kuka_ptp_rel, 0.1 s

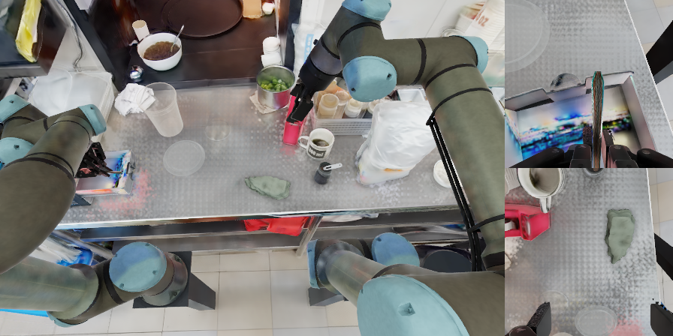R joints 91 -110 108 -93 -71 -75, 364 -85 340, 8 33 -94, -98 22 0, 88. L joints 112 -91 123 -110 -107 -52, 318 504 114, -8 -34 -94, -97 22 0, 12. Camera -140 19 920, 49 1 -87, -3 -100 -2

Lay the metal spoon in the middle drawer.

L: PTP_REL {A1 0.27, A2 0.18, A3 0.05, A4 -0.66, A5 0.69, A6 0.13}
L: GRIP(0.0)
